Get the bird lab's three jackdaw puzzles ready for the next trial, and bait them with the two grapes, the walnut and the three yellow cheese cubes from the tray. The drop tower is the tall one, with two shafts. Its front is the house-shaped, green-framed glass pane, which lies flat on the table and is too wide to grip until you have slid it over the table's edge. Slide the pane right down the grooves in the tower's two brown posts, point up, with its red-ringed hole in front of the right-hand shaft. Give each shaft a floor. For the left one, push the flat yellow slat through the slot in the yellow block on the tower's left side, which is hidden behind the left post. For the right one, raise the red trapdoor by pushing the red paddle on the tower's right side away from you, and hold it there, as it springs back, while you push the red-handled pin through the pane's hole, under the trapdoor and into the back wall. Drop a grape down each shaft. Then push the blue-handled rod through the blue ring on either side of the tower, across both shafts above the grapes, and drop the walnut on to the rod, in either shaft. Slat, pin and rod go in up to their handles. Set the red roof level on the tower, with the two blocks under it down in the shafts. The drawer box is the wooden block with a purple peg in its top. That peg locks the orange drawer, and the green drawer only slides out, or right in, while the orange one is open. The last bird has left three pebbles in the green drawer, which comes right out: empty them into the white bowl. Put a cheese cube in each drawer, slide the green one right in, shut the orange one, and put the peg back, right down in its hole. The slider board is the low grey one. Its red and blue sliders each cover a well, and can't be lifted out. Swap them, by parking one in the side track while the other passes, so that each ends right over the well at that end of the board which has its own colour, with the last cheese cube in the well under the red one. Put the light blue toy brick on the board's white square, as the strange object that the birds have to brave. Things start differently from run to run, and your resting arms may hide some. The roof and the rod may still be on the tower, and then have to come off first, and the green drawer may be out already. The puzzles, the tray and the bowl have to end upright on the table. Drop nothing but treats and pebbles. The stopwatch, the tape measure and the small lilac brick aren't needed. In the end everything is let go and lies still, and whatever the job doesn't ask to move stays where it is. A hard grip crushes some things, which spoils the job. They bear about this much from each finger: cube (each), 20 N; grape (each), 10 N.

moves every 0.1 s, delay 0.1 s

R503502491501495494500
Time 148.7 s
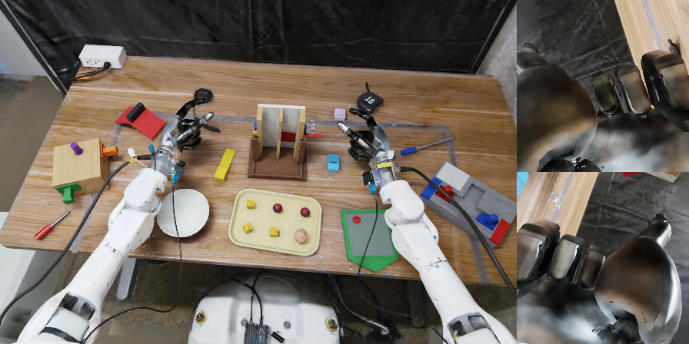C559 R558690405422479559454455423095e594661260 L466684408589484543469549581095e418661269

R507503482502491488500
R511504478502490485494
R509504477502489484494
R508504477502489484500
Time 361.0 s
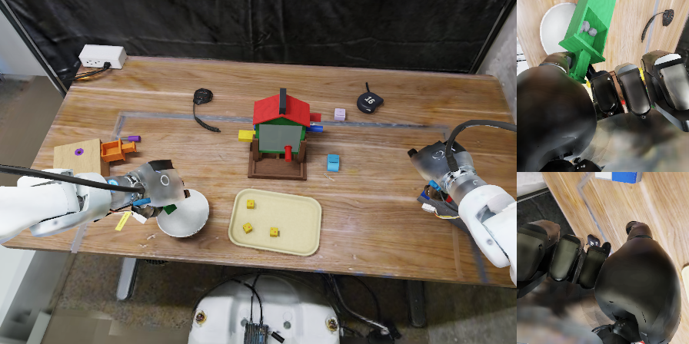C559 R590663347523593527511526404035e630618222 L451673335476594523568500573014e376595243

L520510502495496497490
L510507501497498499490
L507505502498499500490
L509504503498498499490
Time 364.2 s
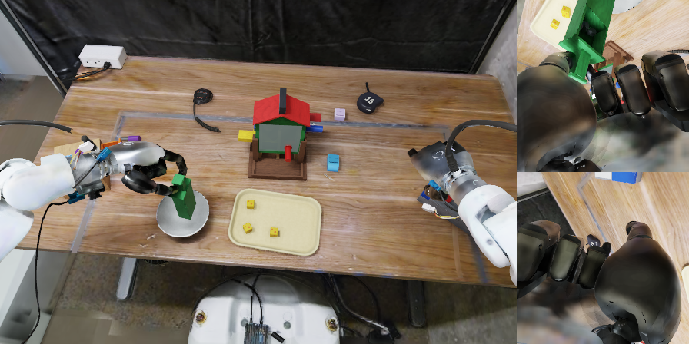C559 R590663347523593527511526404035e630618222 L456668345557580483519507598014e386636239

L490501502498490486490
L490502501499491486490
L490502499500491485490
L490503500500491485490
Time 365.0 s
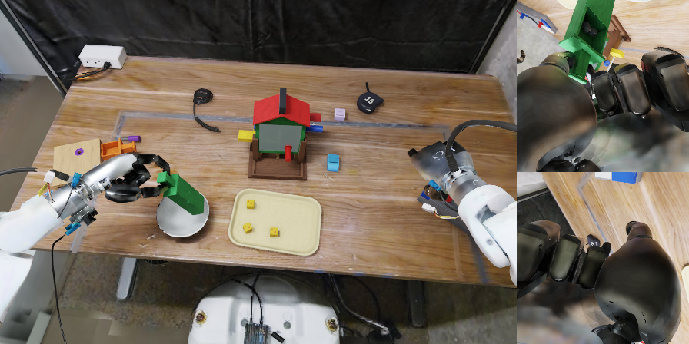C559 R590663347523593527511526404035e630618222 L449669346586550500497506600014e396647226

L492507496501491485490
L492509496502491486490
L493509495503492486490
L494510495503492486490
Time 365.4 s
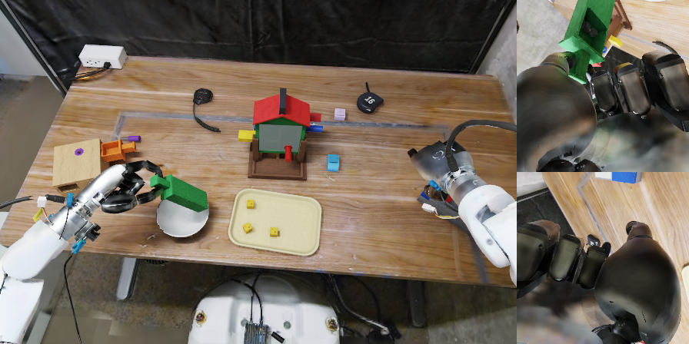C559 R590663347523593527511526404035e630618222 L446671345594532512486505599014e403653221

L494511495503491486490
L494510495504491486490
L495511495504491486490
L496511496505492487490
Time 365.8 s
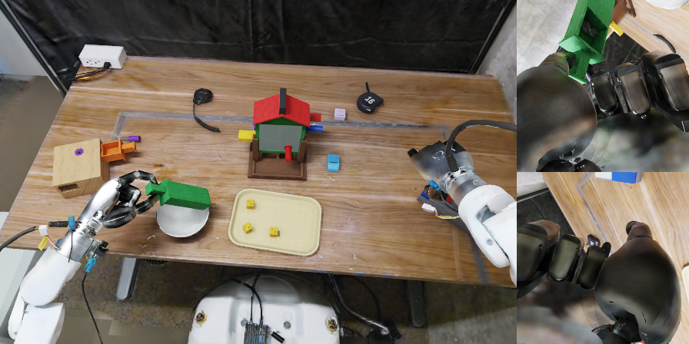C559 R590663347523593527511526404035e630618222 L443674343596512525475505597014e412658218

L497510497504494489490
L497508498503495491490
L497506498503495492490
L498506498503495492490
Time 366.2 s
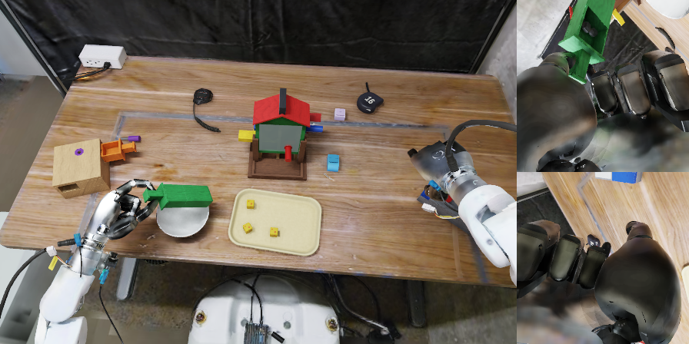C559 R590663347523593527511526404035e630618222 L441678342594497533467504594014e420662219

L498507498503495492490
L499506498503495494490
L500504499502497497490
hold
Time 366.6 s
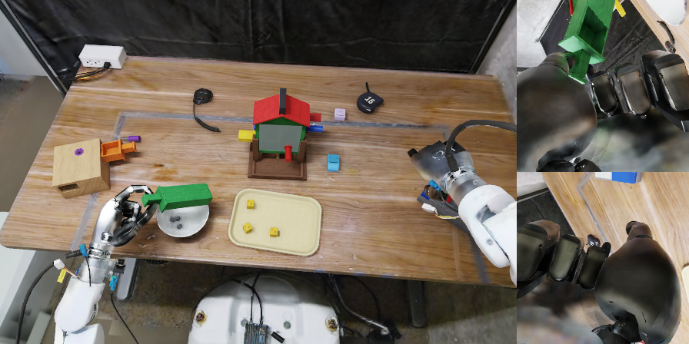C559 R590663347523593527511526404035e630618222 L440680341591488539462504592014e425665221

hold
hold
hold
L495494498503502507490
L490488496505503515490
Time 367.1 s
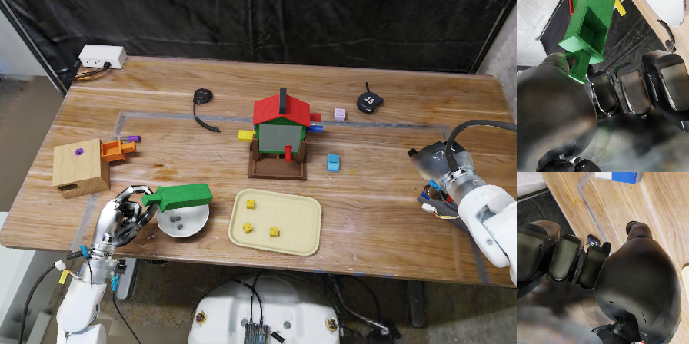C559 R590663347523593527511526404035e630618222 L441680340592488538462503592014e425665221

L484484496507502519490
L483482496508502519490
L483483496507503518490
L483482496507503519490
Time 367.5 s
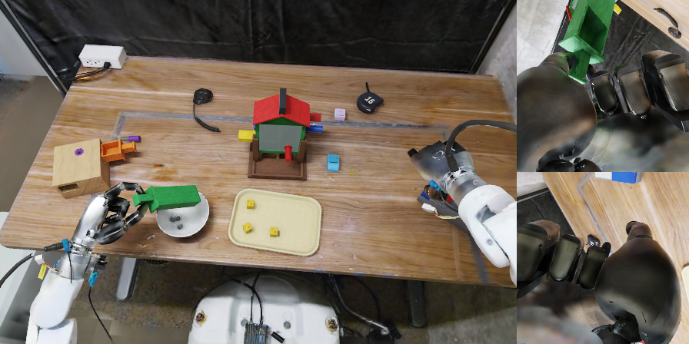C559 R590663347523593527511526404035e630618222 L436675339594507534467485593014e418662222

L484482496508502519490
L484482495508502519490
L484482495507502519490
L483482496506502519490
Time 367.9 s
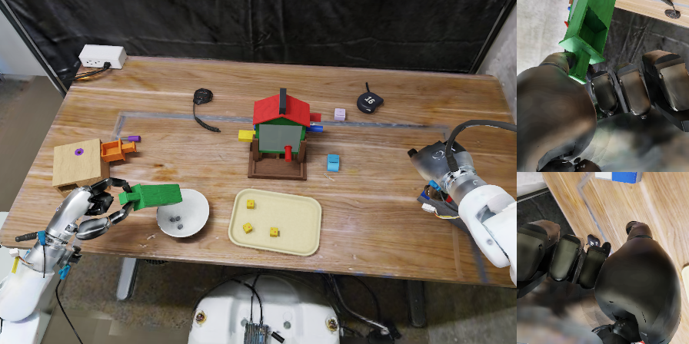C559 R590663347523593527511526404035e630618222 L430669337590528532477468592014e411659224

L484483495506502519490
L484484494505502519490
L485486494505502519490
L485487495506502520490
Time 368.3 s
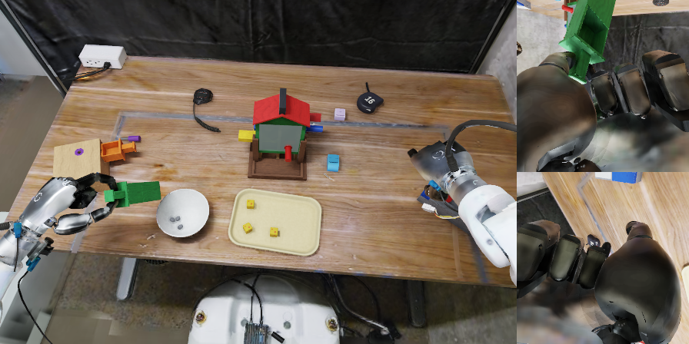C559 R590663347523593527511526404035e630618222 L425664335582548533490456589014e405655224

L485489495508503519490
L484488496509504519490
L483492497509504518490
L483493497509504518490
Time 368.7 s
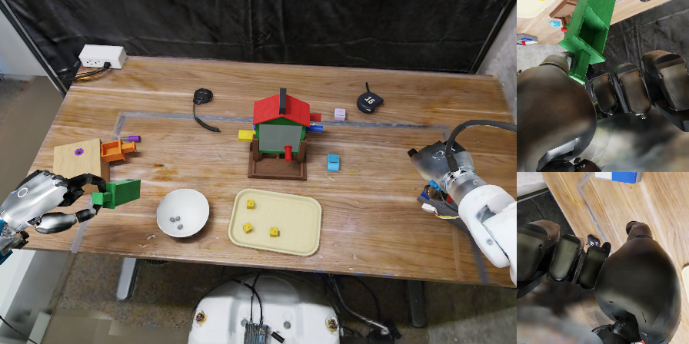C559 R590663347523593527511526404035e630618222 L420661333568564535509446584014e400652227

L483496497508503518490
L484497493507504519490
L486501491506504519490
L487502492507503518490
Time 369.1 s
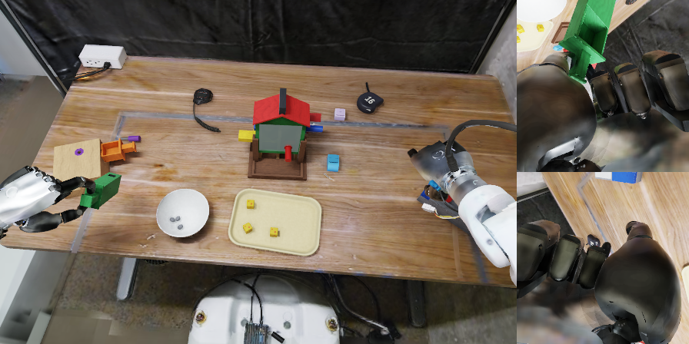C559 R590663347523593527511526404035e630618222 L413661332552576540527441576014e392642226

L487504494507503518490
L488504495507503518490e498493490
L488508495508503518490e501497489
L489512494508504518490
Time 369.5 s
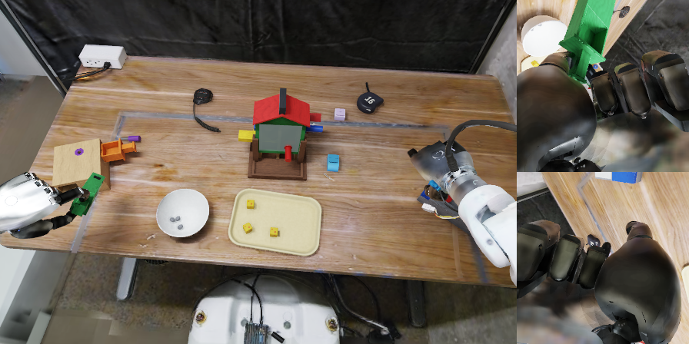C559 R590663347523593527511526404035e630618222 L407666330533583546546444569014e390639222

L490516494507504517490
L490517495507503517490e499483475
L490522494507503518490e498478470
L490530490505504519490
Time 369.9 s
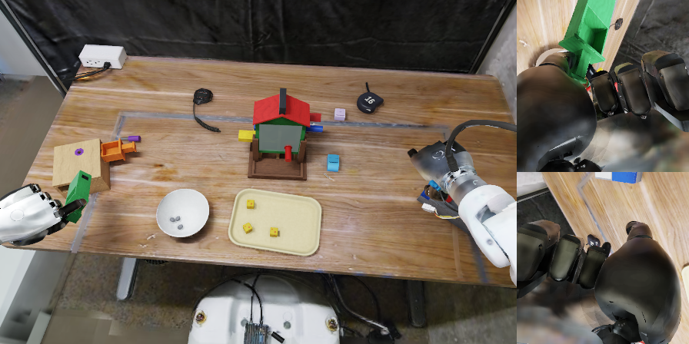C559 R590663347523593527511526404035e630618222 L401672329513582556562449560014e391637215

L492530490504504518490
L492528492505503518490
L492527492506504517490e504486478
L493527492507504517490e502483479
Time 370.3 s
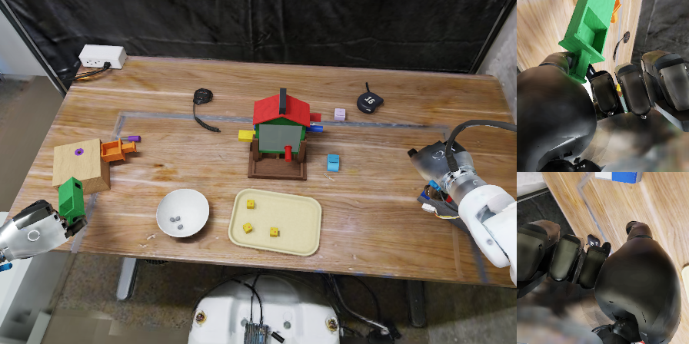C559 R590663347523593527511526404035e630618222 L396684327494577563576463553014e392633207

L491530490505504518490
L492531490505504517490
L492528492506504517490
L492528493506503517490e502490489
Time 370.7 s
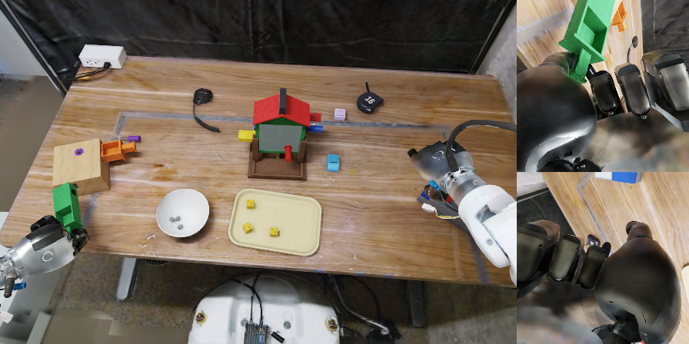C559 R590663347523593527511526404035e630618222 L390695325478567571587480545014e394629200

L493527495506503515490e498488493
L494527493503503513490
L494524494502502510490
L496517500502501505490
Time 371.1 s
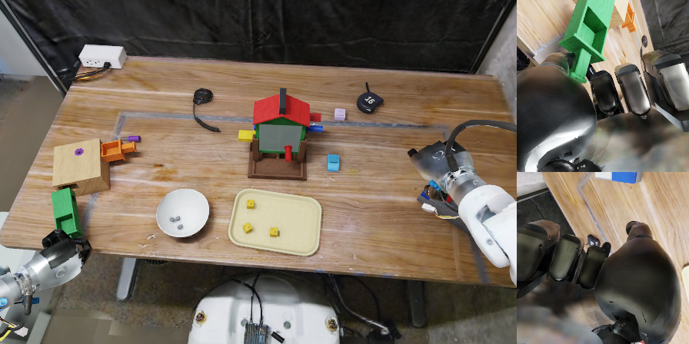C559 R590663347523593527511526404035e630618222 L387705323469555578591495540014e394627198

L497513503e495499506
L498509505501500501490e492496507
L499508504
L499509502
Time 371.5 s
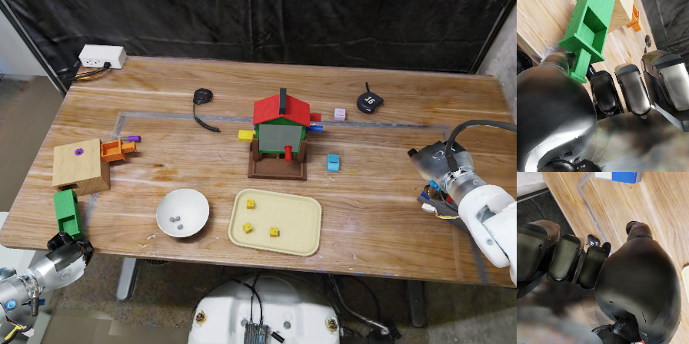C559 R590663347523593527511526404035e630618222 L386709324467552579592497540014e394628200

L498506504500500502490
L498505505
L498505504
L498503503e496497504
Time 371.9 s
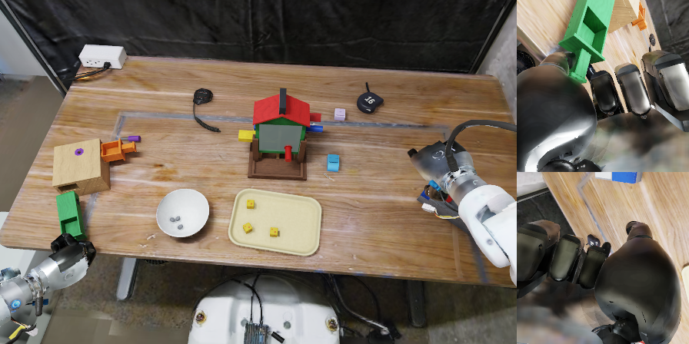C559 R590663347523593527511526404035e630618222 L385713325467552578592498540014e393629201

L499500502e496496503
hold
hold
hold
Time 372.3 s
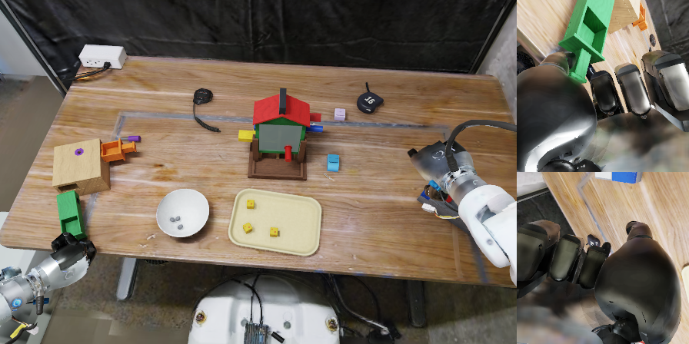C559 R590663347523593527511526404035e630618222 L385713326467552579592498540014e392629202

hold
L501502503503499501490
L502505505504498502490
L503507505504498501490
L504506506505498501490
L501503507503499501490
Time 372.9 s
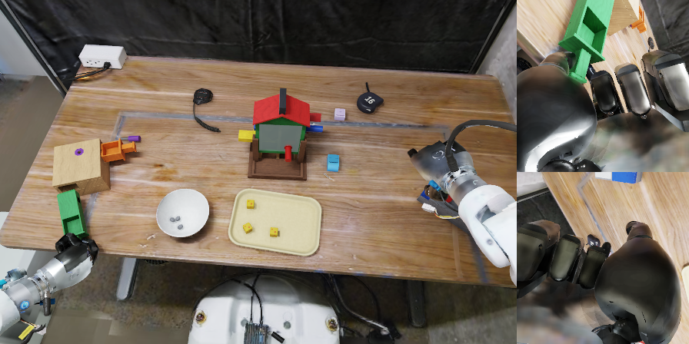C559 R590663347523593527511526404035e630618222 L386715327464547581591498542014e394631202

L500502507
L498499509
L498499509
L500501506
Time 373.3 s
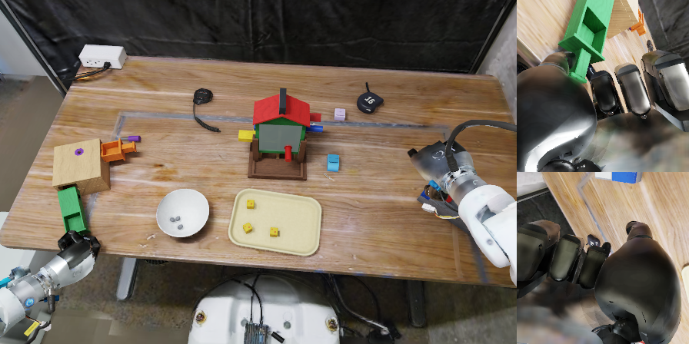C559 R590663347523593527511526404035e630618222 L386716330463546581591498542014e394633203

L503503504
L505504502
L504504502
L501501502499501499490
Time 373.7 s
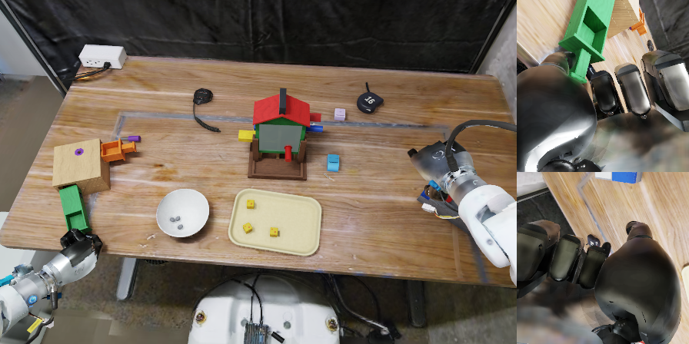C559 R590663347523593527511526404035e630618222 L386717331463546581591498542014e394634204

L499497502498502498490
L498495502497503499490
L496493503497503499490
L496492503497503499490
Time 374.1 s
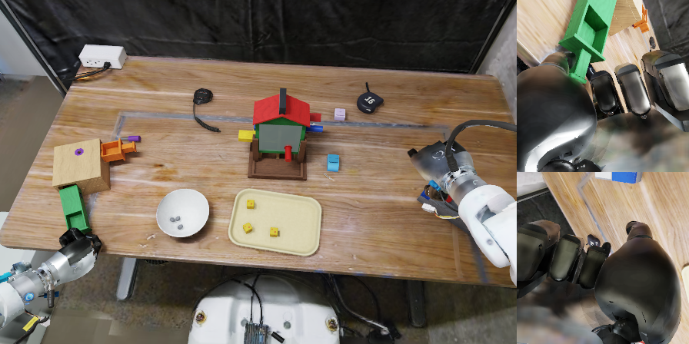C559 R590663347523593527511526404035e630618222 L386717331466549580591498540014e393633206

L495492504497503499490
L496493504497503499490e488487509
L496493504498502499490e488487509
L495495502498503500490
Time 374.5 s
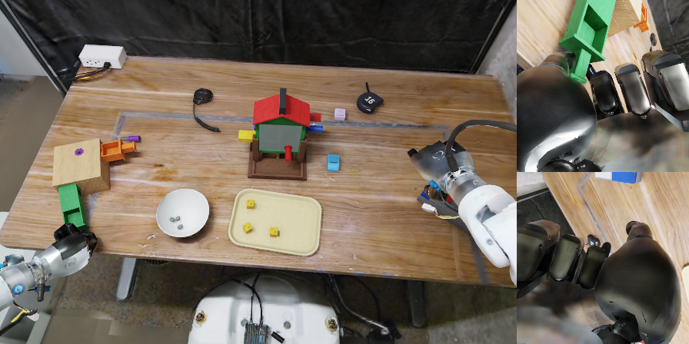C559 R590663347523593527511526404035e630618222 L384714332470554579593497537014e389629209

L495495502497503500490
L495494503497502499490
L495494503497502499490
L495494503498502499490e489486511
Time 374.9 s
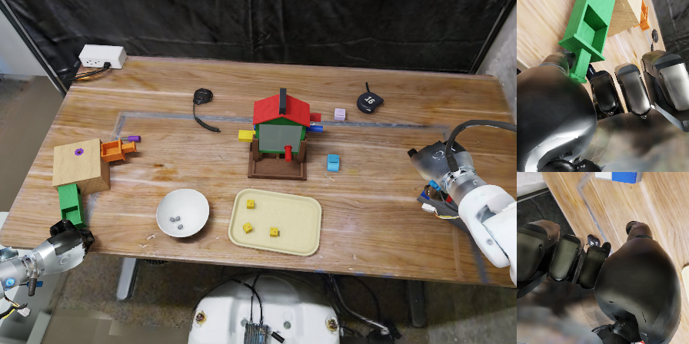C559 R590663347523593527511526404035e630618222 L383713333473557577594498534014e386626213

L494494504498502500490e489485512
L495498501
L498500499
hold
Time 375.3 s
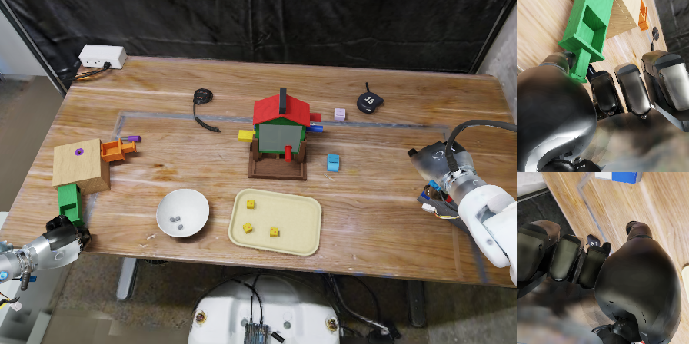C559 R590663347523593527511526404035e630618222 L382711334475559577595499532014e383622216

hold
L497498502498502499490
L494497505497504498490
L492496508497504499490
L493495510497503499490e490488522
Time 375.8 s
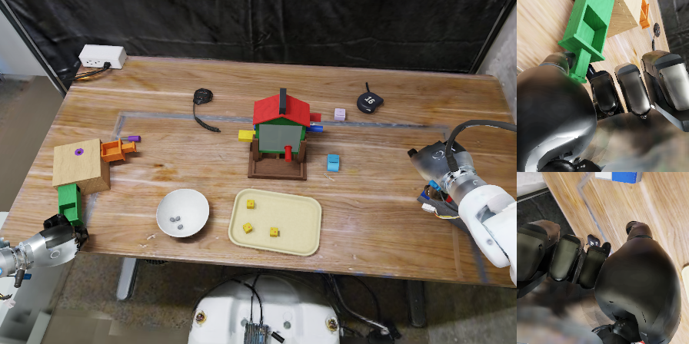C559 R590663347523593527511526404035e630618222 L381710335479562576596498529014e382621220

L494497513e490487523
L494500514
L495502512
L496501512
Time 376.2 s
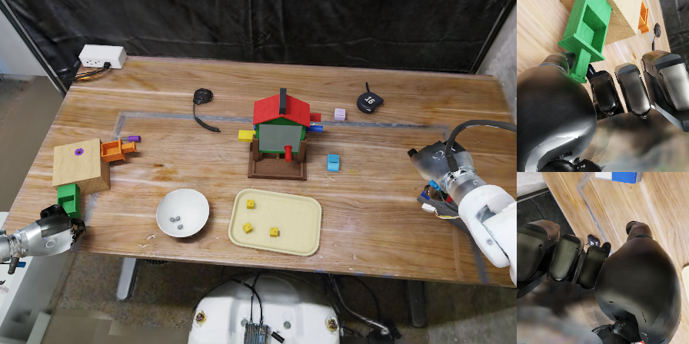C559 R590663347523593527511526404035e630618222 L378709340481563575596498527014e379618227

L497500511
L498500507e497495510
L499499506e497494509
L498501505
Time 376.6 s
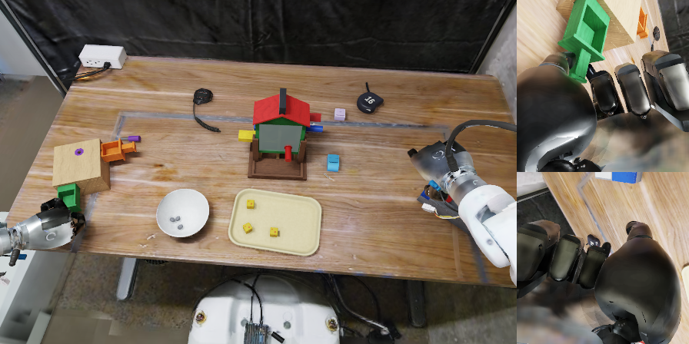C559 R590663347523593527511526404035e630618222 L378709344481563575596498527014e379618232

L498501506
L498500508
L498500506
L499500503
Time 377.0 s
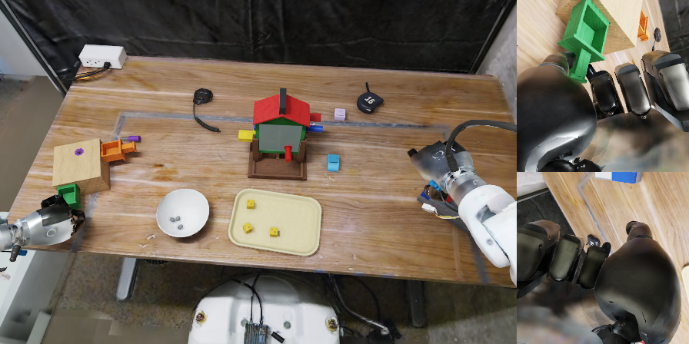C559 R590663347523593527511526404035e630618222 L377710346480564575596498527014e378617234

hold
hold
hold
L500499501500500500529
L500499501500500500529
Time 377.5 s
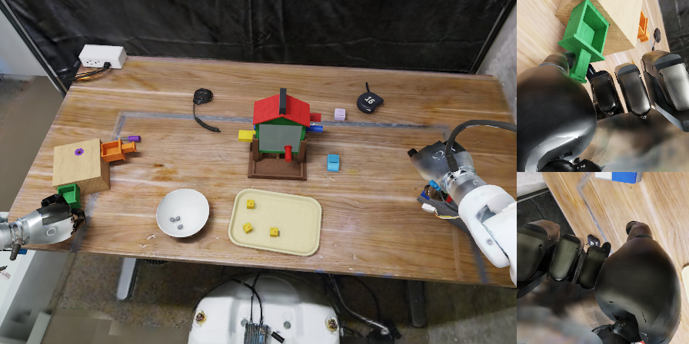C559 R590663347523593527511526404035e630618222 L377710346481563575596498527016e378617235

L500500500500500500519
hold
hold
hold
